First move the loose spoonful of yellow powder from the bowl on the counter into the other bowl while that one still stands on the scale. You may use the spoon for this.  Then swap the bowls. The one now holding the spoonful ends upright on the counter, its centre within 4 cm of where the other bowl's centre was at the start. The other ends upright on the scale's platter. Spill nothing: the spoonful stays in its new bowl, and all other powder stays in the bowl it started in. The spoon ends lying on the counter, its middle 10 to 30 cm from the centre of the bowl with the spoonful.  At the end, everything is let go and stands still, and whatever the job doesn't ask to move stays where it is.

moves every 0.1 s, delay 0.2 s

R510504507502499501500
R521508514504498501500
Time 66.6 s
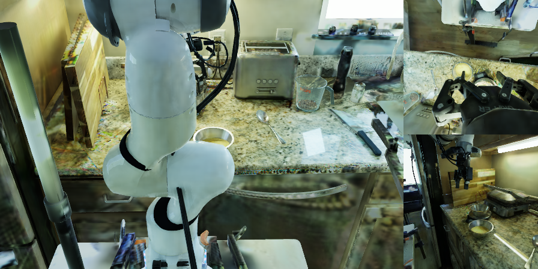C535 R488640500513597478402510486088e485537400

R532513521506497502489
R540516524507496502489
R542518525507495502490
R543518525507495502492
R542517525507495502493
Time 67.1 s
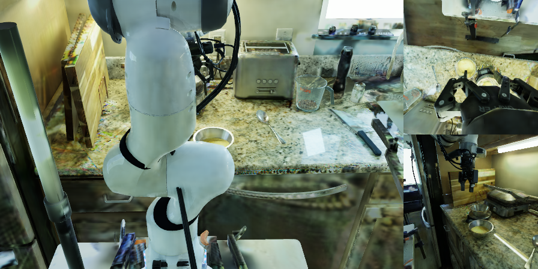C535 R496643506511598485402509485077e486537403

R542517525507495502493
R541516526508495503492
R540516527508495503493
R539516528508495504494
R539515529507495504493
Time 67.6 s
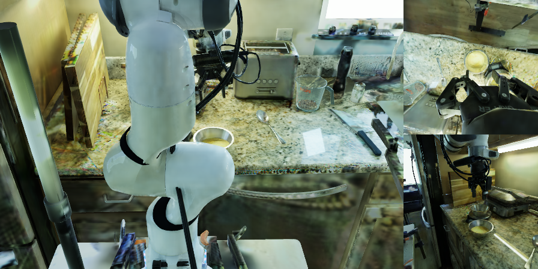C535 R511649515509599495402508481065e488538409

R539515530507495504493
R539515532507495504493
R540516532508495504493
R540516533508495504493
R541516532508496504494
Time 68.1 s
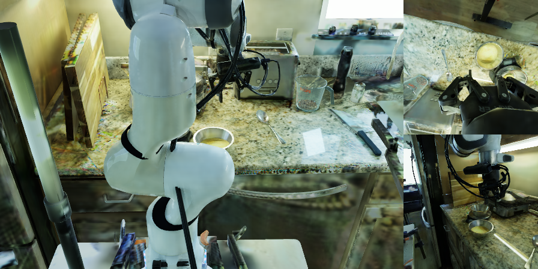C535 R525655524504600505403506477054e491540417

R541515533507496504493
R542515533507496504493
R542515534507495504494
R542516534508495504493
R542517534508495504493
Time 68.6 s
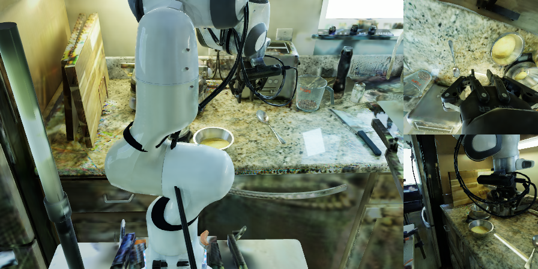C535 R539661534499599514404503473040e495544427

R540516533508496503494
R530512527506496502500
R525510525505497502493
R520507523505497502493
R518506521505497503494
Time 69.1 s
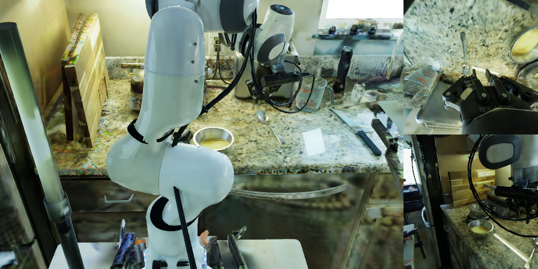C535 R554667543494597522405501469032e501550438

R517505519505497503500
R515505516504498502500
R512504514503498502500
R510503512503498502500
R508502512503498502500
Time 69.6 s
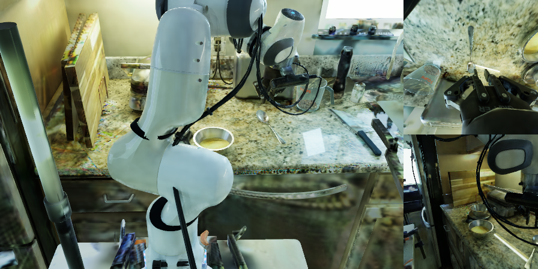C535 R559669547492596526405501468026e505554442

R509502511503498502500
R508502510503498502500
R506501508502498502500
R504500507501498502500
R501499506
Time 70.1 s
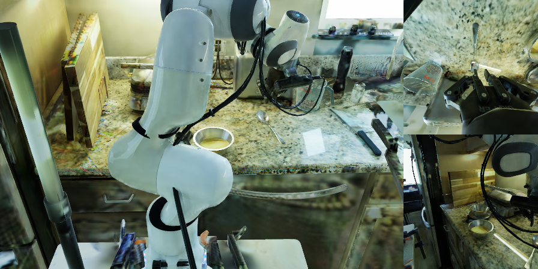C535 R562670550492596528405501468026e507556444

R500499505
R499499503
R499499502
R500499502
hold
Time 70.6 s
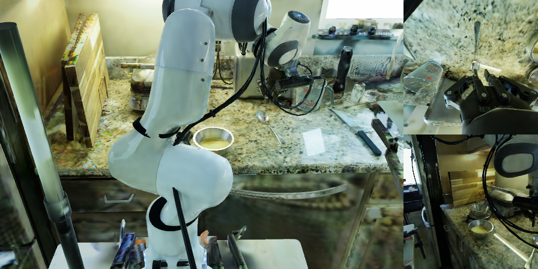C535 R563670551491596528406501467026e507557445

hold
hold
hold
hold
hold
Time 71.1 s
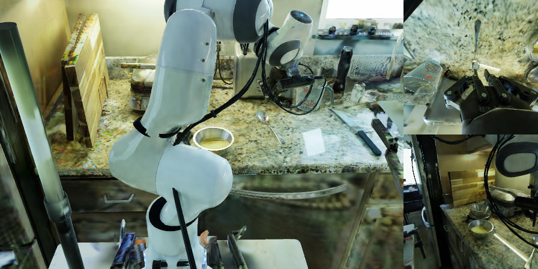C535 R563670551489595528406500466026e508558445

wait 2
R502512497
R504525495
R506539494
R507546493
R506542495
R505537496
R503530497
R503524499
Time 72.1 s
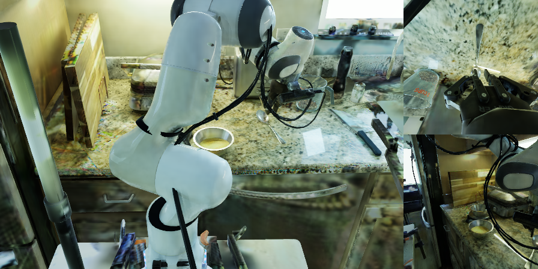C535 R564683549488595527406498466026e511562449

R503520499
R503514499
R503512500
R503510500
R503510501
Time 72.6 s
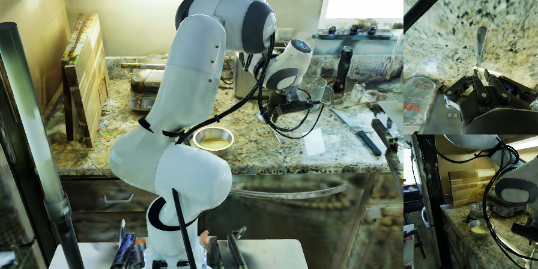C535 R564692548488595527406498466026e513566452

R503510501
R503510501
R503510501
R503507502
R503505502
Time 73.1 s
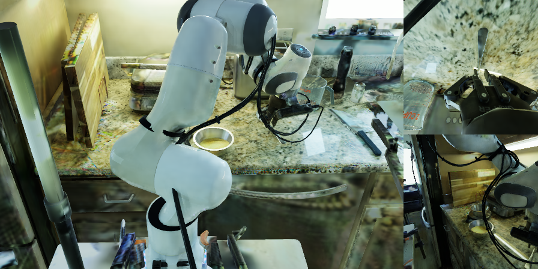C535 R564695548488595527406498466026e514567453

R503502502
R503501502
R504500502
R504500502
R503500501
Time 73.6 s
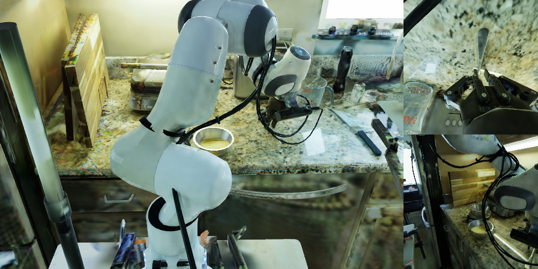C535 R564697548488595528406498466026e514568453

hold
hold
hold
hold
hold
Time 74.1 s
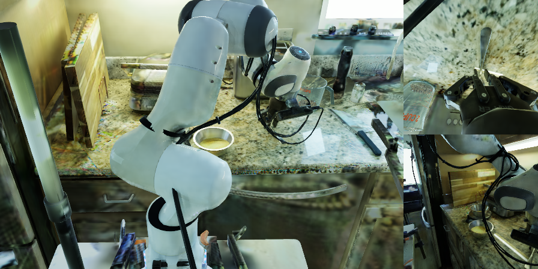C535 R565697549489595529406500466026e515568453

R499500499500500500474
R499500499500500500474
R499500499500500500476
R499500499500500500486
R499500499500500500493
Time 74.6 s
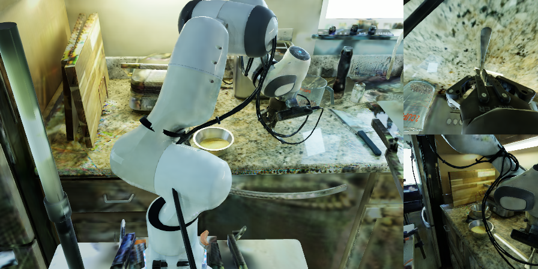C535 R565697549489595529406500466010e514568453

R499500499500500500494
R499500499500500500494
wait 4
R499482498496500499494
R499464497491501497494
R494448494487507496494
R489435492485514496494
R483445490487521497494
R481460486490526498494
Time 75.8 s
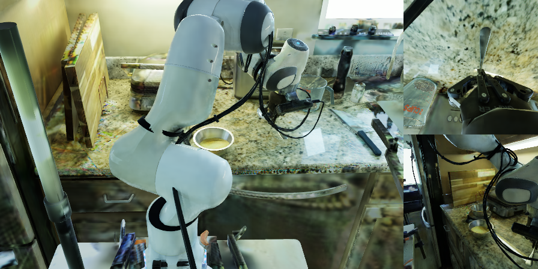C535 R564688548493597521405500469006e510565452

R481478481492528499494
R482488477493529499494
R482491477494530499494
R483489479496530499494
R482487481497530498494
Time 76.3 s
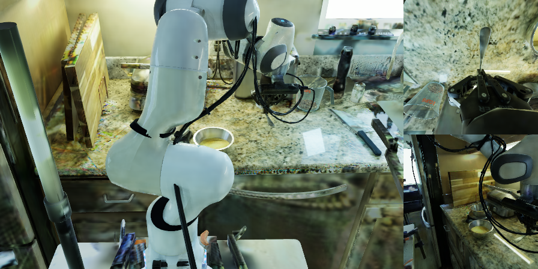C535 R558679545498599515400498497006e502558448

R482486481497530498494
R482485482497530498494
R482485482497530498494
R482485483498531499494
R482485483498531499494
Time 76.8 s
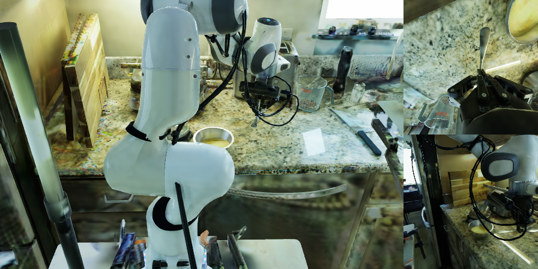C535 R550678540502599511405498532006e496554445

R482485483498530499494
R483485483498530499494
R482485483498530499494
R482485482498530499494
R482485482498530499494
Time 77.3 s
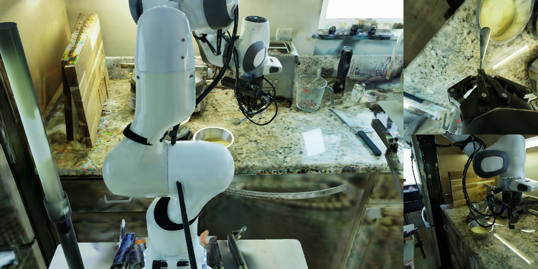C535 R543677535504600507423498563006e492551441

R481485482498531500494
R481485482498531500494
R481485481497531501494
R481484481497530501494
R482484481498530501494
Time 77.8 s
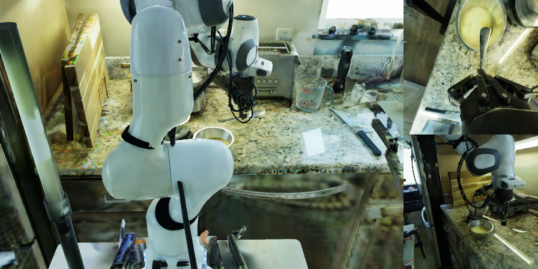C535 R536675530505600505450499587006e489548436

R482484482498530501494
R481484481498530501494
R481484481498531501494
R481484481498531501494
R481484481498531501494
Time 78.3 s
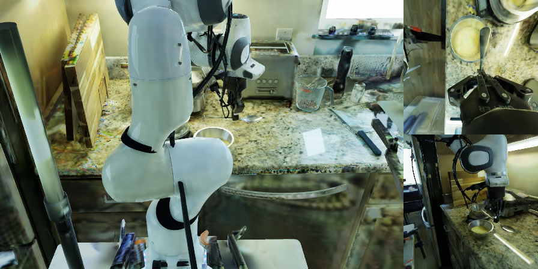C535 R528673525503600502487499599006e488545430

R482485481498530501494
R482485482498530501494
R482485482499530500494
R483485483499529500494
R485485484499526500494
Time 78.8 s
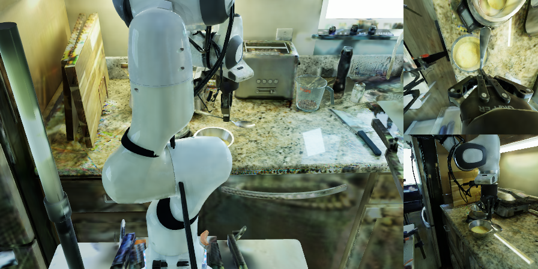C535 R521671521501600500519499598006e489542425

R488486485499523501494
R493487489499516500494
R494488490499514500494
R494489491499513499494
R493489491499514499494
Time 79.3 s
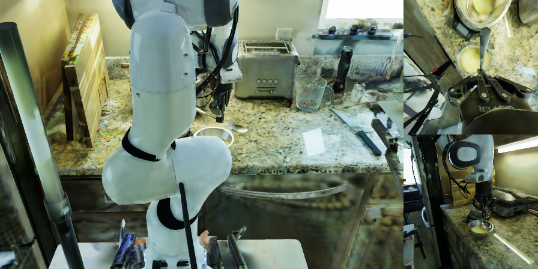C535 R516670517500600501543499590006e490541419

R492489492499514499494
R492488493499514500494
R495489494499510500494
R498490495499507499494
R500490496499505499494
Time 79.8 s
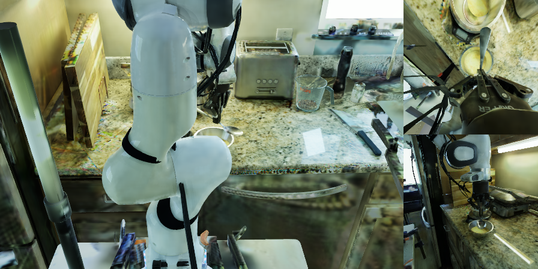C535 R513669515499600501555500583006e491540416

R501491497498504499494
R501491498498503499494
R501491498498503498494
R501491499499503499494
R502493501
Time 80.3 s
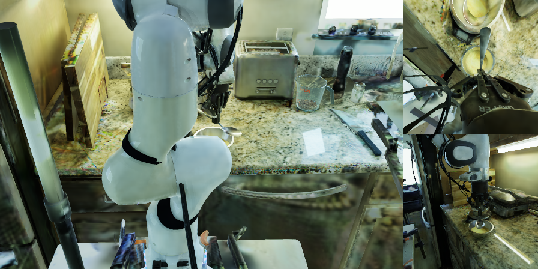C535 R512668514499600500558500582006e491540415

R502495501
R503498501
R502500501
R501502501
R500502501
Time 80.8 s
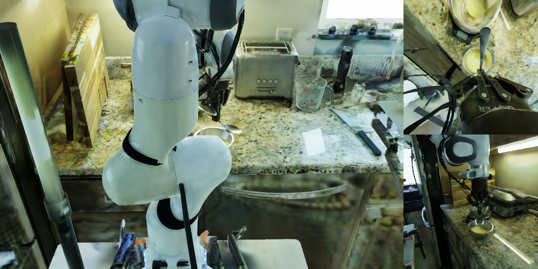C535 R513666514499600500560500580006e492539413

R500502501
R501502501
R501502501
R501502501
R501502501
R501502501
R501501501
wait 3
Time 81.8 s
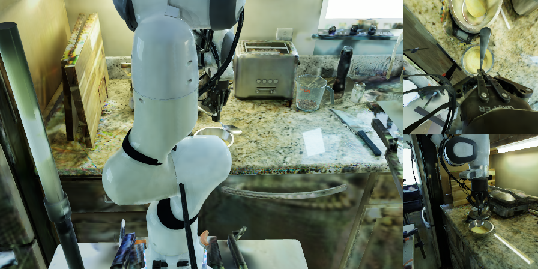C535 R513666513500600499560501580006e492539414

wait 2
R496498503503500504494
R493496506507500509494
R488493509511499515494
R486490511515499519494
R483489510517499521494
R481487508519499522494
R479486507519499523494
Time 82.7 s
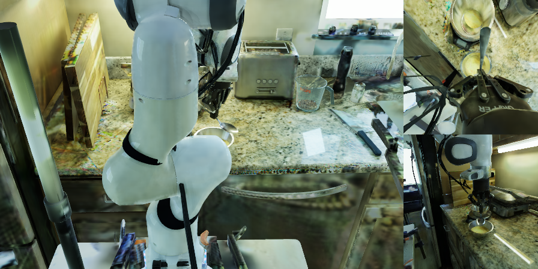C535 R510665518487599508560502580006e492539413

R479485506519499523494
R482487504519499522494
R485490501519499522494
R491494496519499523494
R496498493519499523494
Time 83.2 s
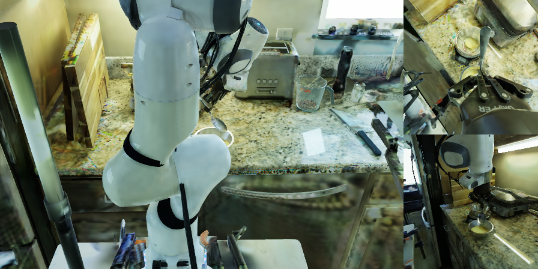C535 R505661522461587528560501580006e494539412

R503502491518499522494
R507505491518499521494
R509508492517500520494
R512511493517500520494
R514515493516501519494
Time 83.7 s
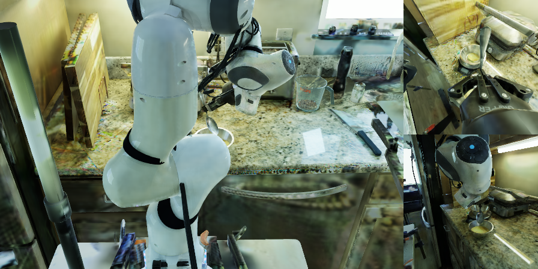C535 R504660520437563545559502581006e496540415

R516518495514501516494
R514518498510501510494
R511519500505501505494
R506517502503500502494
R504514503
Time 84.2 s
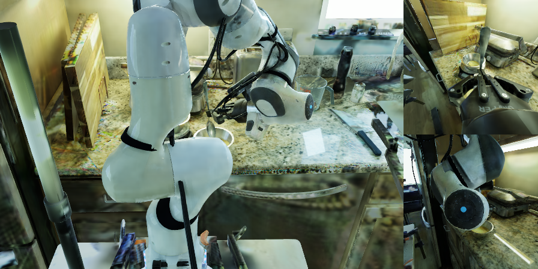C535 R507662517425538554559501581006e493546432

R504512502
R505512501
R505512500
R505509500
R504506500
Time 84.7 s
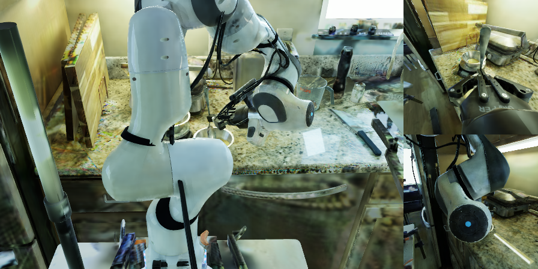C535 R507667517424537554558500582006e493550439

R504503500
R504501501
R503501501
R503501500
R503501500
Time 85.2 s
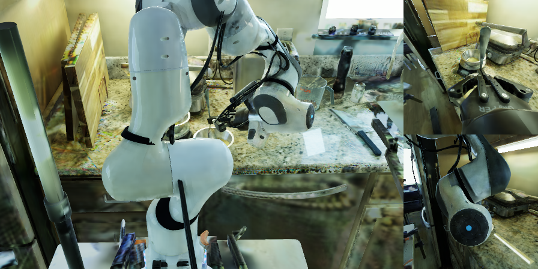C535 R508669517424538554558500582006e493551441

R502501499
hold
hold
hold
hold
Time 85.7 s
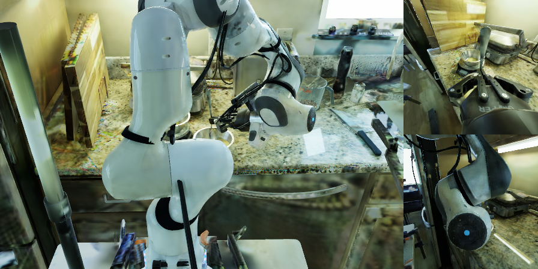C535 R509669517425536555559500581006e494551442

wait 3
R499503499
R499505499
R499507499
R500508500
R500506500
R501503500
R501502500
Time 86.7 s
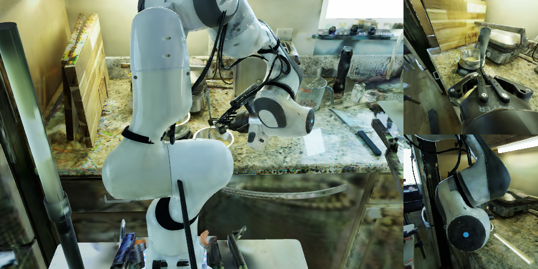C535 R508670517425536555559500581006e494552442

hold
hold
hold
hold
hold
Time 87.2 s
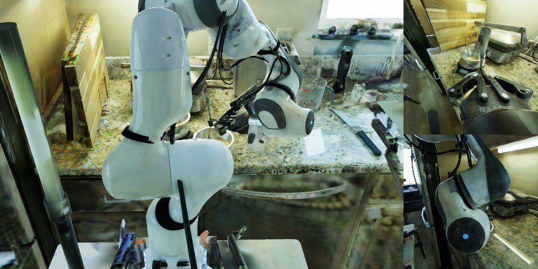C535 R508671517425536555559500581006e494552443

hold
R502500500
R503500499
R504500498
R505499498
R504495498500500501494
R503491498501499502494
R500489499
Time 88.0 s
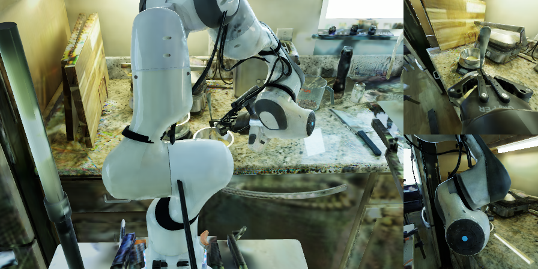C535 R509671517425536556560500580006e494553443

R498488501501499503494
R493491503501499503494
R490492505501499503494
R490494506
R491495507501500502494
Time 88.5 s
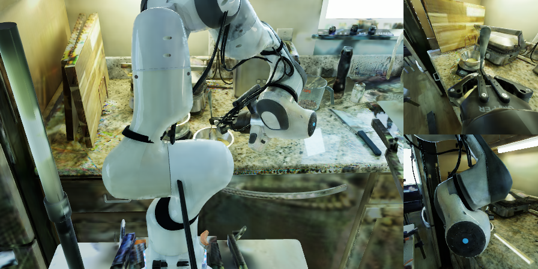C535 R508669517424533556559500581006e495553443

R491496507501500502494
R493497507501500502494
R494500505
R496503504
R498502503
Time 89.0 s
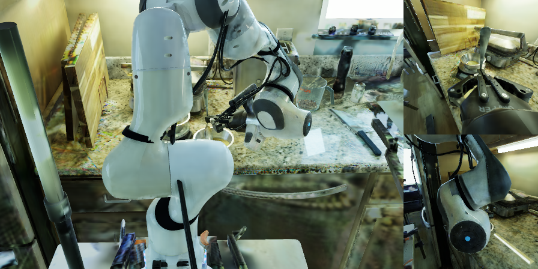C535 R505669519423531556559500581006e494553444

R499501502
hold
R501498501
R501497501
R501497501
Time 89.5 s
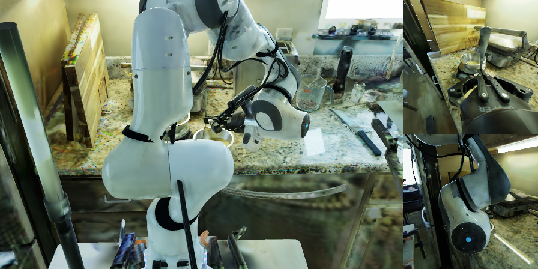C535 R504670520423530556559500581006e494554445

R500498501
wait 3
R499501500
R498504501
R499505501
R500507500
R502506498
R504505497
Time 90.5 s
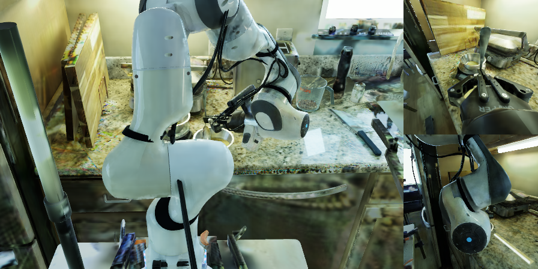C535 R504670520423530556559500581006e494554445

R504505496
R504505496499500498494
R501505498496500494494
R497504500493500490494
R493504502489500485494
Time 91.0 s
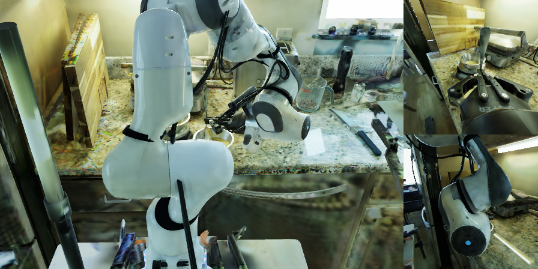C535 R505671520423530557560500580006e494554445

R488502504486499482494
R486504502484500480494
R486504500484501481494
R489503496488501486494
R492503494489501488494
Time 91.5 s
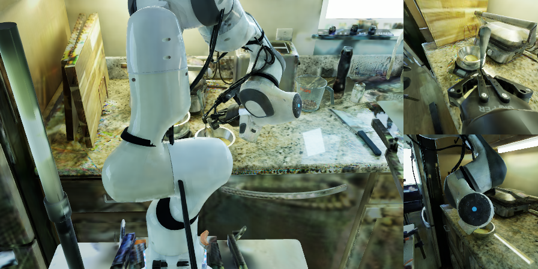C535 R503673524430549551558499581006e490549439

R494504493490501488494
R495504493490502489494
R495504494490501489494
R496504493491501489494
R498504492492501491494
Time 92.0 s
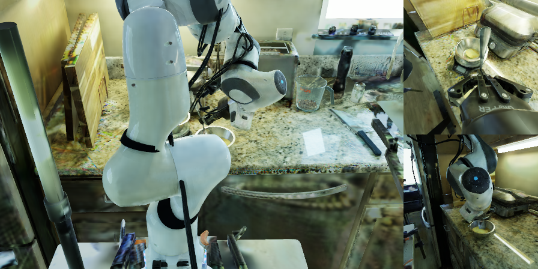C535 R500675525439566545559499581006e487546432

R500504492493501492494
R500502491495501494494
R500501492496501496494
R499500492497501497494
R499499492
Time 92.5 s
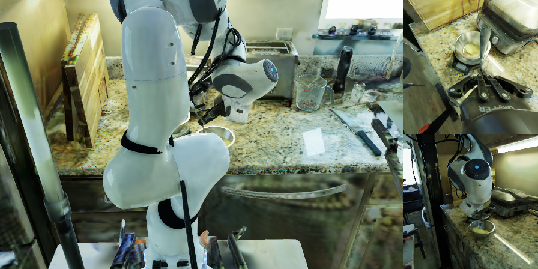C535 R500677525446574539558500581006e486545430

R499499493
R498499493
R498498493
R498498495
R499498497
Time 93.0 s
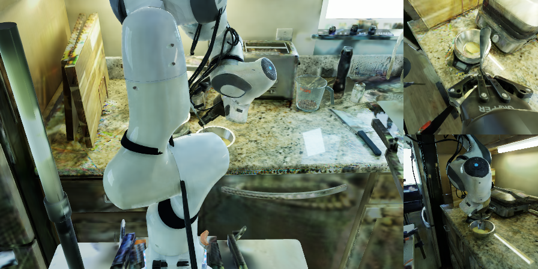C535 R500677524448576538559500581006e486544429

R500498499
hold
hold
hold
hold
